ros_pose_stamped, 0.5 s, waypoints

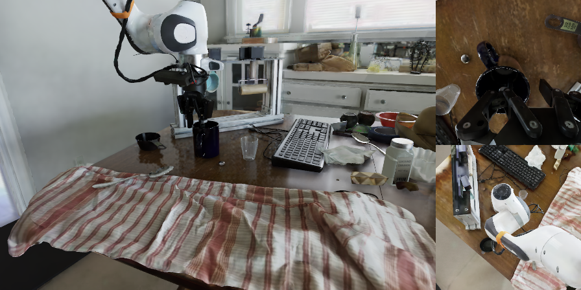R 672 178 85, -2 0 -100, -25 97 1, 46. Camera 290 -533 337, 51 78 -37, 83 -56 -3
pose: {position: {x: 0.6717, y: 0.1780, z: 0.0848}, orientation: {x: 0.126, y: -0.992, z: -0.002, w: 0.011}}
gripper: {position: 0.0459}

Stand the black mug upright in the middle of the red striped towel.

pose: {position: {x: 0.6766, y: 0.1775, z: 0.0778}, orientation: {x: 0.132, y: -0.991, z: -0.001, w: 0.002}}
gripper: {position: 0.0423}
